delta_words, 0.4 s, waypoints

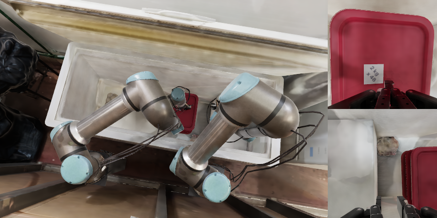R 336 1282 274, 0 100 0, -98 0 19, 30. L 129 1457 316, 17 98 -8, 97 -18 -15, 0. Camera 1748, 0 98 21, 100 0 0

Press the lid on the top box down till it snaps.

R right 0 tipaway 0 L down 15 near 1 tipaway 0 open 1
